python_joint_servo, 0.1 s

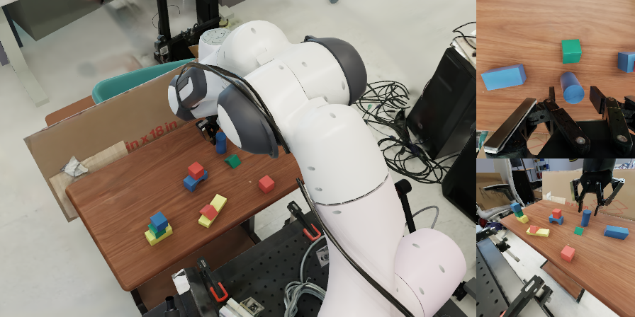R joints 7 40 -14 -106 15 146 -24, 633 -73 63, 1 -1 -100, -14 99 -1, 54. Camera -125 345 1146, 50 -31 -81, -53 -85 0
arm.servo_j([0.122, 0.706, -0.247, -1.852, 0.255, 2.542, -0.417])
arm.gripper.move(0.054)

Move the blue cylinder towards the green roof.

arm.servo_j([0.163, 0.536, -0.294, -1.935, 0.209, 2.449, -0.390])
arm.gripper.move(0.055)
